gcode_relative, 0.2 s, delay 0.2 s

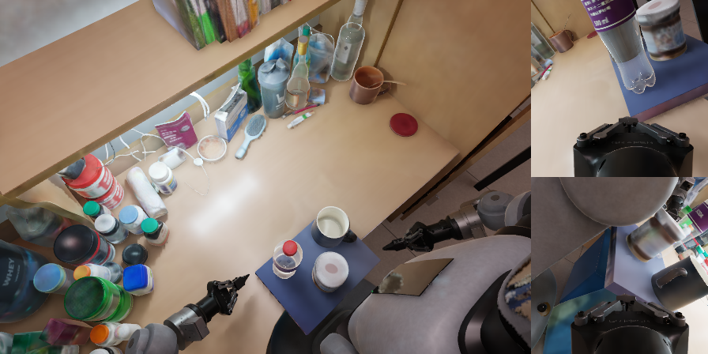R 110 -192 38, 41 78 -47, 74 2 68, 0. L 306 151 50, 4 -85 -52, -91 19 -38, 0. Camera 173 202 995, 31 -27 -91, -65 -76 0

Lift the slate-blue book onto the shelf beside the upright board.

T1 G91 G1 X-1.3 Y0.7 Z2.0 A0.0 B-5.5 C2.4 S0.0
T2 G91 G1 X-26.6 Y2.2 Z0.5 A-2.8 B-6.7 C3.7 S0.0
